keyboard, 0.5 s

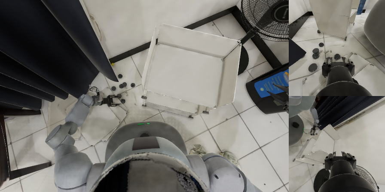R 431 467 139, -54 45 72, 6 -82 56, 30. L -206 1211 261, 70 70 16, 22 1 -97, 53. Camera 1243, 0 97 24, 100 0 0

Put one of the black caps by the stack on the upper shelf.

L> d12 f16 w1 x25
